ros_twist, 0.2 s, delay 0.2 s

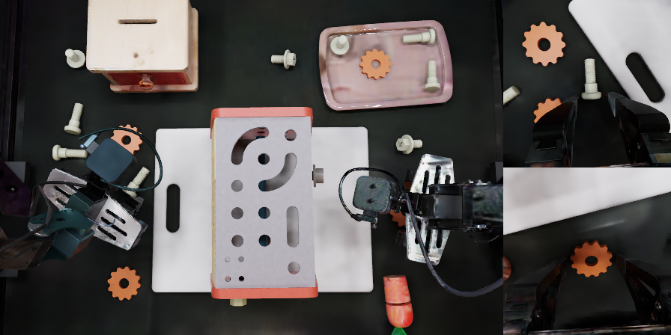R 12 -241 14, 0 1 -100, 98 -19 0, 61. L 38 214 24, 32 -21 -93, -54 -84 0, 35. Camera 1 4 698, 12 1 -99, 0 -100 -1

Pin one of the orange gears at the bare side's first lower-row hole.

right_twist: {linear: {x: 0.000, y: -0.002, z: -0.006}, angular: {x: -0.01, y: 0.00, z: 0.00}}
right_gripper: {position: 0.021}
left_twist: {linear: {x: 0.000, y: 0.000, z: 0.000}, angular: {x: 0.00, y: 0.00, z: 0.00}}
left_gripper: {position: 0.034}
